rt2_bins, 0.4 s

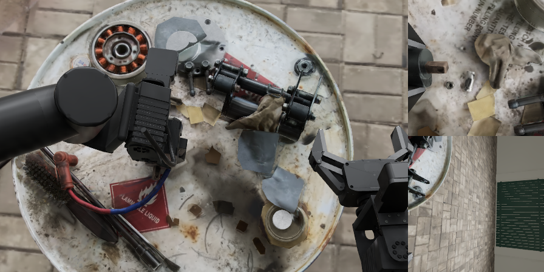R 467 -226 159, 95 15 -27, 15 -99 -2, 107. L 423 72 20, 0 0 -100, -2 -100 0, 45. Camera 211 -27 933, 27 3 -96, 11 -99 0

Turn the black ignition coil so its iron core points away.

0 128 128 128 128 128 128 0 131 134 125 128 129 132 244
